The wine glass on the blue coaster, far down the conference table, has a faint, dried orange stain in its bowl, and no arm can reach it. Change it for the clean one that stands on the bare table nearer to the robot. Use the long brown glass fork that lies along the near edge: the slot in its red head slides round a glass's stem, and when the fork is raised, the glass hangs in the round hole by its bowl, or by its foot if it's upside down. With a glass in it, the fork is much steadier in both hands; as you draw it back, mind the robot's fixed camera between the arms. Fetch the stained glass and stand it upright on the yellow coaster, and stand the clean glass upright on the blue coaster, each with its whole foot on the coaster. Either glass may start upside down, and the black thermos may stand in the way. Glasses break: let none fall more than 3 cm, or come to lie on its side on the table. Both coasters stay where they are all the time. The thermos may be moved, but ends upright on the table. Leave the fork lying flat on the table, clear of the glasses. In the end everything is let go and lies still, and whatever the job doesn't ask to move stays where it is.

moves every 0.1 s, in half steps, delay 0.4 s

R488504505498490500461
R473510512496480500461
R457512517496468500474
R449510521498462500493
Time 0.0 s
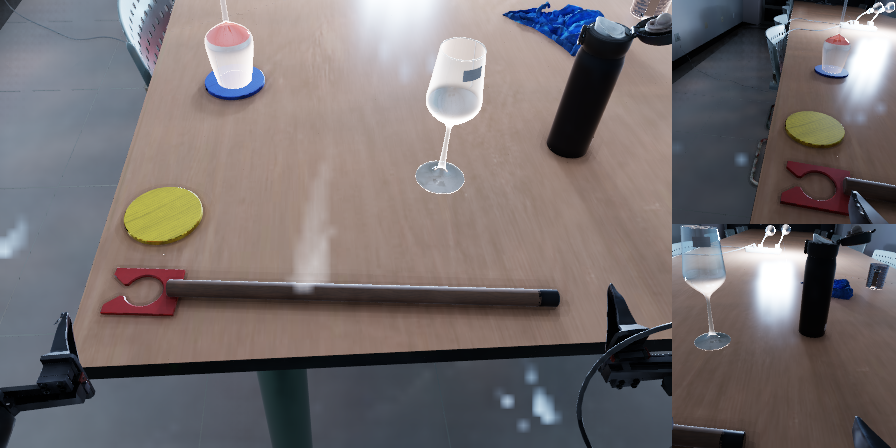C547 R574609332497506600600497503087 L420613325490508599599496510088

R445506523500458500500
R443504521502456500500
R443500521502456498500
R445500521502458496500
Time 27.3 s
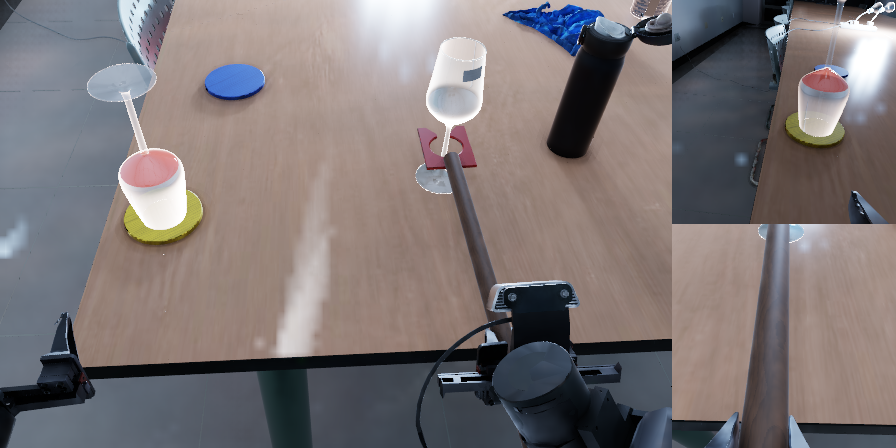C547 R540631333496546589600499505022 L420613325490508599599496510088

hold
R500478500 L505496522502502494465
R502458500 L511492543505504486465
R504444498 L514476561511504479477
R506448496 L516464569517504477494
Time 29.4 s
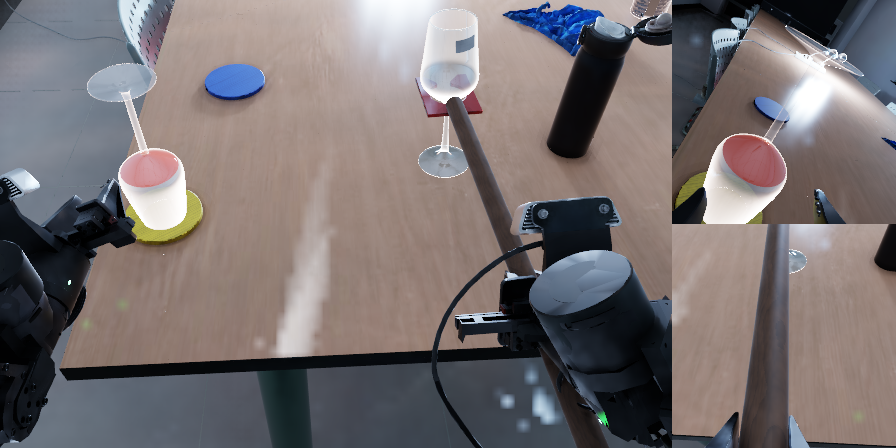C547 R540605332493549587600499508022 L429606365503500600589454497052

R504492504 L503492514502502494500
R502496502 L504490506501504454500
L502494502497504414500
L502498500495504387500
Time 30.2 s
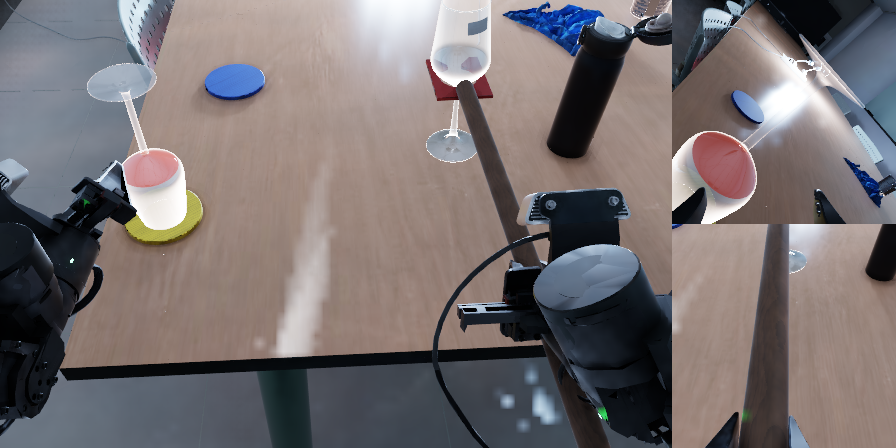C547 R541602333495545589600500506022 L431606368505500600559419497052

L502496498495504379500
L500496498495504379500
L500496498495504379500
L500496500495504379500
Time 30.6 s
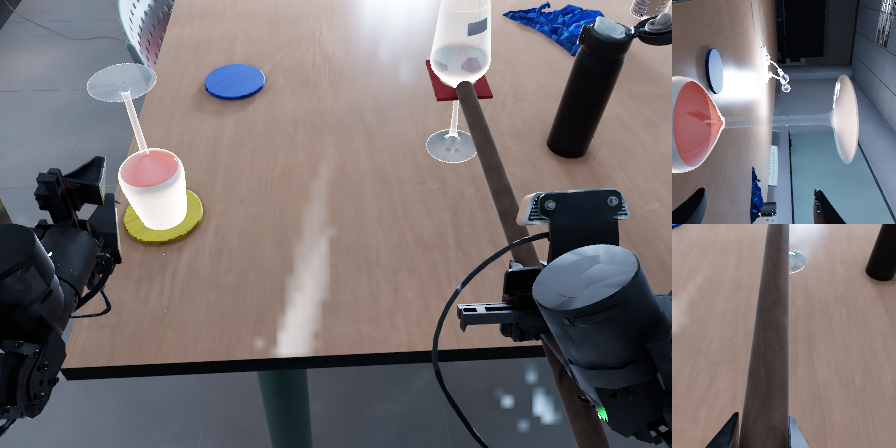C547 R541602333495545589600500506022 L431606369505500600490401501052

L500498500495504379500
L498498498495504379500
L498496498495504379500
L500496498497502422500
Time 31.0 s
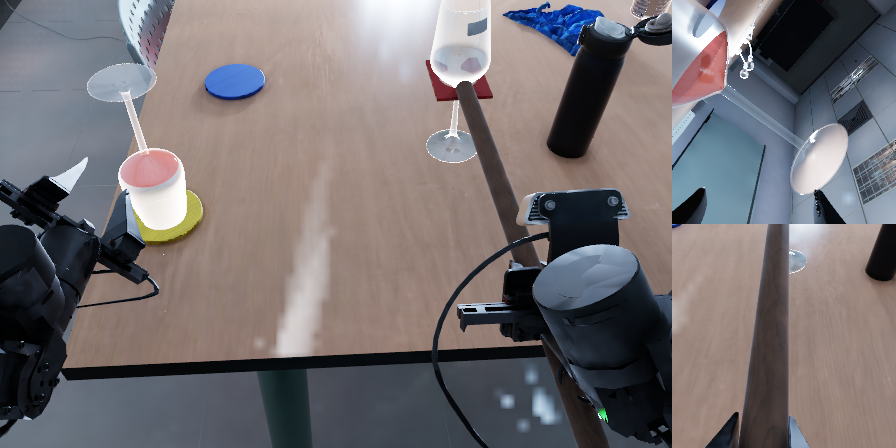C547 R541602333495545589600500506022 L431606369506500600426433504052

L500496500498500464500
L500496500501500490500
L498496500
L498496498
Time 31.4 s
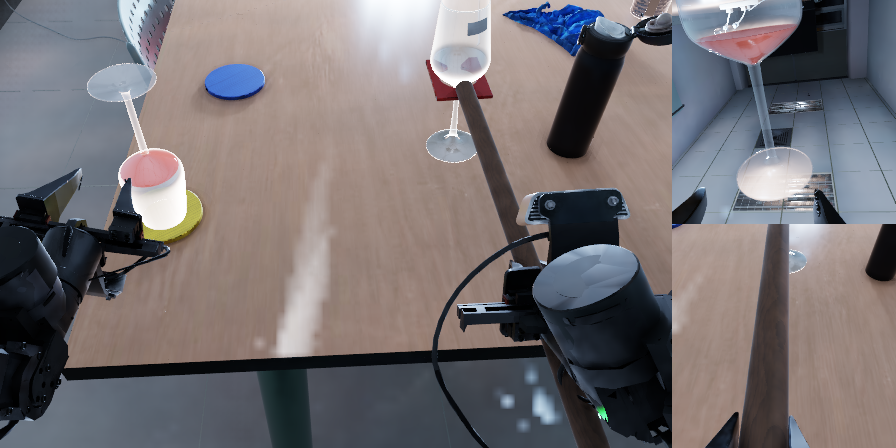C547 R541602333495545589600500506022 L431606369507499600400493507052

L498496498
hold
hold
hold
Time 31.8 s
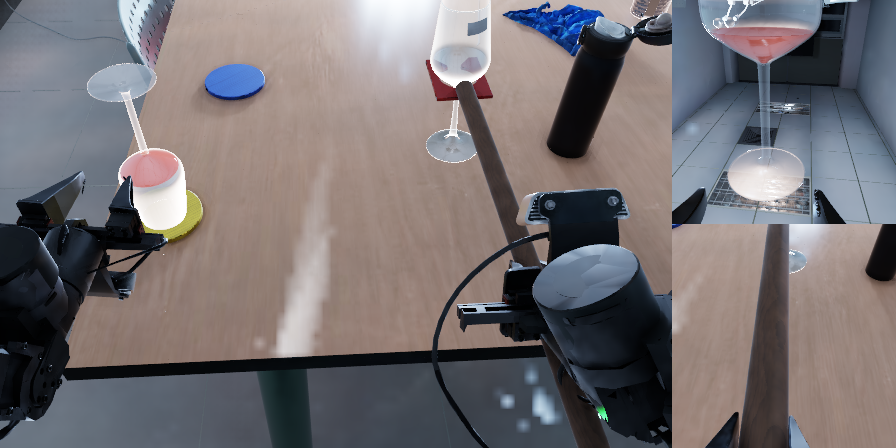C547 R541602333495545589600500506022 L431606369507499600400497507052

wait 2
R491500511500498500490 L503502520
R485500523500496500490 L506506540
R469498540500492502490 L508510563
R457496549500486504490 L508512573
R457496541500486504490 L506510561
R453494545502484504490 L505510550
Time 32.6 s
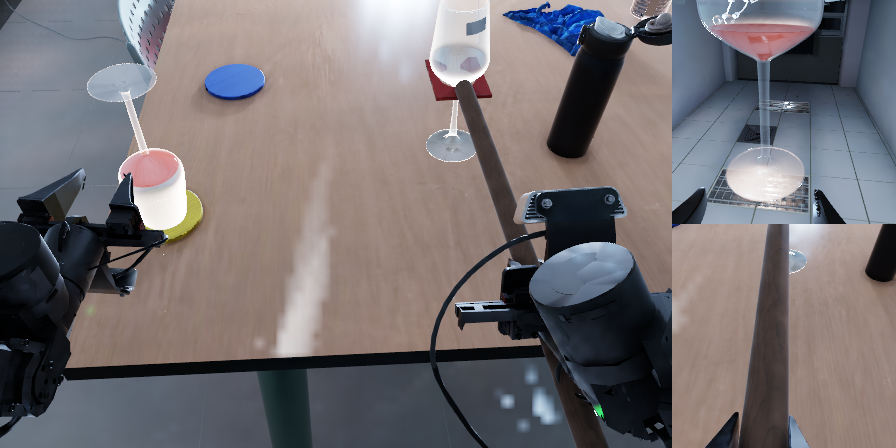C547 R540602335496545589600498505022 L431606372507498600400497507052

R451494555502484504490 L505510550
R444492563502482504490 L505510552
R440490562502480506490 L505510546496500500487
R438490562502480506490 L504512540496500500487
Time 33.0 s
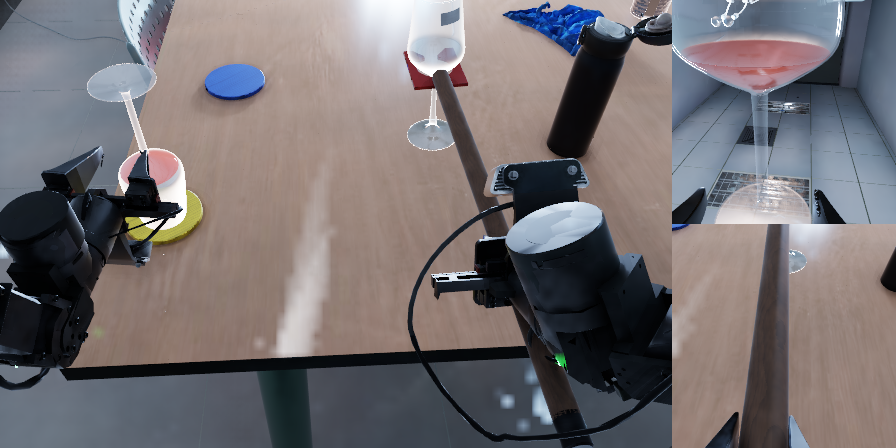C547 R535603343493546588600498509022 L433607384507498600400497507052

R438490562502480506490 L504512540496500500492
R456488537502484506490 L502512526
R456488537502484506490 L501508510
R451486549502482506490 L500506502
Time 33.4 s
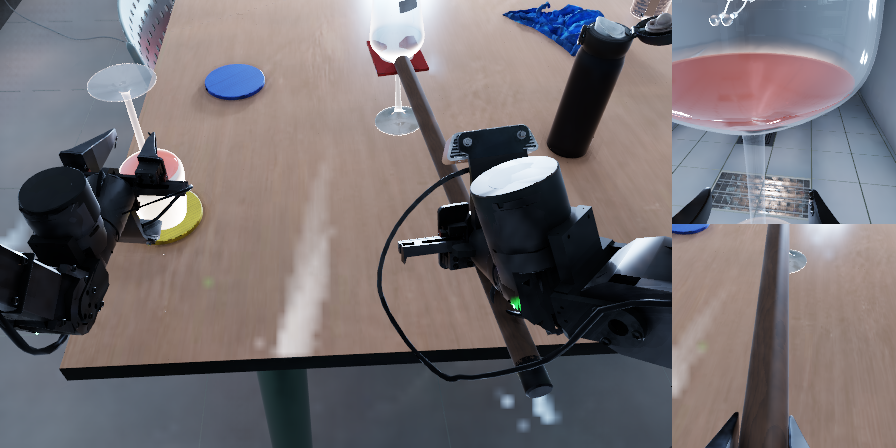C547 R527603356487547587599498516022 L433608392507497600400497507041

R440488562502480506490 L500506502
R454488535502482506490 L500506502
R454486535503482508490 L500506502
R447484549503482508490 L500504502
